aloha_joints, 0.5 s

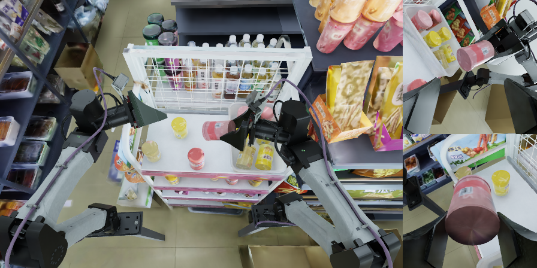R joints 16 51 44 -9 -49 2, 225 -111 284, 40 90 -18, 86 -44 -25, 61. L joints -12 66 51 8 57 -50, 265 91 327, 35 -93 -7, -50 -25 83, 86. Camera -101 -22 896, 46 -1 -89, -5 -100 -1
[-0.209, 1.152, 0.884, 0.137, 0.993, -0.874, 0.99, 0.282, 0.882, 0.765, -0.162, -0.852, 0.040, 0.70]

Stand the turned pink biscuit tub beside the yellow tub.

[-0.275, 1.225, 0.687, 0.966, 0.984, -1.473, 1.00, 0.534, 0.807, 0.601, 0.475, -0.575, 0.407, 0.58]
